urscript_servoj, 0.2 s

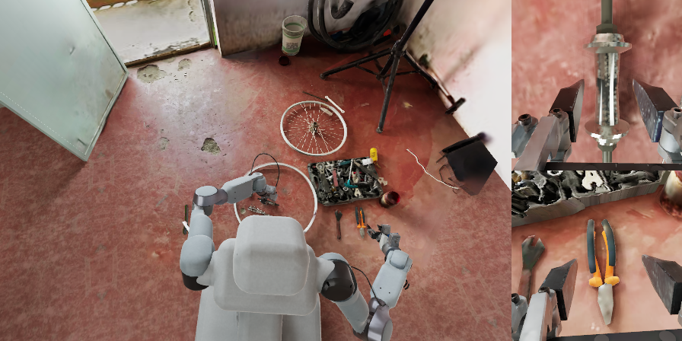R joints -96 58 66 77 18 -17 -40, 292 -618 153, 68 0 -73, 0 -100 0, 58. L joints 11 -79 68 -50 -9 17 46, 434 -29 26, -7 -26 -96, -97 26 0, 41. Camera -21 31 1557, 40 2 -92, 6 -100 0
servoj([-1.6710, 1.0054, 1.1527, 1.3396, 0.3147, -0.2884, -0.6982]) # right
rq_move(109) # right
servoj([0.1939, -1.3760, 1.1789, -0.8767, -0.1598, 0.3039, 0.7972]) # left
rq_move(151) # left

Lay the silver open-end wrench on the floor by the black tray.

servoj([0.1580, -1.3305, 1.1730, -0.9778, -0.1648, 0.3617, 0.8191]) # left
